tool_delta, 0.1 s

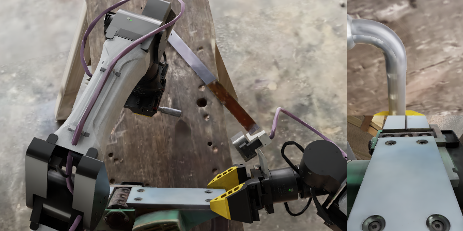R 72 736 128, -98 12 -14, 3 86 51, 75. L -51 793 318, 2 100 -8, 25 7 96, 9. Camera 839, 0 94 35, 100 0 0

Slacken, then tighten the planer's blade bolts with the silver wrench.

R500500500500500500490 L498485462500507522491
